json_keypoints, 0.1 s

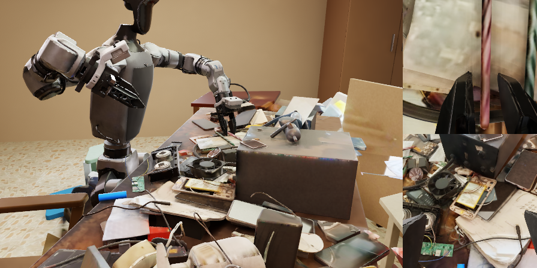R 168 -343 255, 70 42 -57, 49 -87 -5, 80. L 300 107 40, 30 -40 -87, -78 -62 1, 21. Camera 480 -1065 443, -22 92 -33, 97 23 0
{"right": {"points": [83.9, -394.0, 324.1, 143.8, -299.5, 257.9, 192.5, -386.5, 253.0]}, "left": {"points": [264.5, 154.4, 144.4, 284.3, 93.7, 40.7, 316.6, 119.4, 40.1]}}

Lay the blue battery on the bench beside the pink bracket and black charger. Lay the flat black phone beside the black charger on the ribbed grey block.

{"right": {"points": [84.0, -393.9, 324.1, 143.8, -299.4, 258.1, 192.6, -386.3, 253.1]}, "left": {"points": [264.9, 155.2, 145.8, 286.7, 93.5, 43.0, 319.6, 119.7, 42.9]}}
